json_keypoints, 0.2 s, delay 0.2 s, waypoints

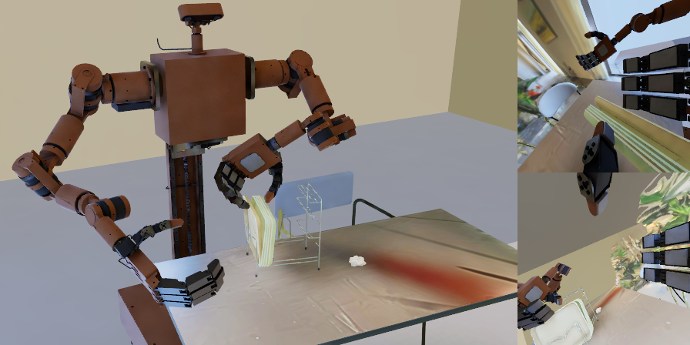R 688 -328 297, -12 80 59, -20 -60 78, 98, tips -132 -37 143, -203 -147 123, -181 -179 119, -155 -205 106. L 429 5 242, 89 -18 -41, -18 -98 4, 53, tips -135 58 130, -146 118 128, -122 146 128, -96 169 116. Camera 1903 -788 939, -83 45 -34, 48 88 0
{"right": {"points": [702.1, -424.7, 226.9, 699.4, -293.3, 251.4, 676.4, -363.6, 342.9], "thumb": [-132.0, -36.7, 143.1], "index": [-203.4, -147.2, 122.5], "middle": [-181.5, -179.1, 119.3], "ring": [-155.0, -204.8, 106.3]}, "left": {"points": [321.8, 26.9, 291.8, 422.5, -30.3, 243.7, 435.5, 41.3, 240.8], "thumb": [-134.8, 57.9, 129.9], "index": [-146.2, 117.9, 127.6], "middle": [-122.2, 145.5, 128.1], "ring": [-96.1, 168.8, 116.4]}}

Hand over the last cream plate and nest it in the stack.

{"right": {"points": [701.7, -425.4, 224.6, 698.3, -294.2, 249.0, 676.5, -364.1, 340.4], "thumb": [-132.1, -36.7, 143.1], "index": [-204.0, -147.6, 122.2], "middle": [-181.7, -179.2, 119.1], "ring": [-155.3, -205.0, 106.1]}, "left": {"points": [328.4, 48.9, 287.6, 429.4, -6.9, 238.5, 442.0, 65.2, 236.9], "thumb": [-134.7, 57.1, 130.6], "middle": [-123.5, 146.9, 128.1], "ring": [-95.6, 168.2, 116.4]}}
